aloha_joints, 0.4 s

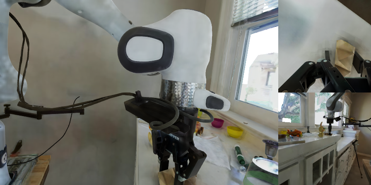R joints -34 8 4 -120 0 128 -45, 490 -289 14, 0 1 -100, -27 96 1, 44. Camera 308 -579 248, 30 94 -14, 95 -29 8
[-0.601, 0.136, 0.066, -2.096, 0.001, 2.238, -0.787, 0.51]

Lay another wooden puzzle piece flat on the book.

[-0.588, 0.119, 0.056, -2.124, -0.003, 2.252, -0.778, 0.00]
